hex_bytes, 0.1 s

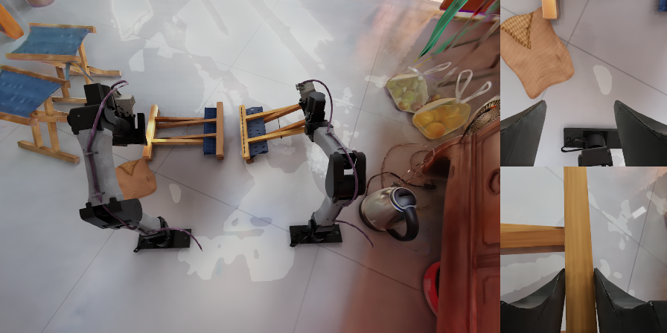R 292 787 710, 17 34 93, 87 -48 2, 27. L -394 685 448, -3 88 47, 100 0 5, 67. Camera 990, 1 89 46, 100 -1 0

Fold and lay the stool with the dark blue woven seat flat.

7B47F5826821815837D1E80080080080080080037B
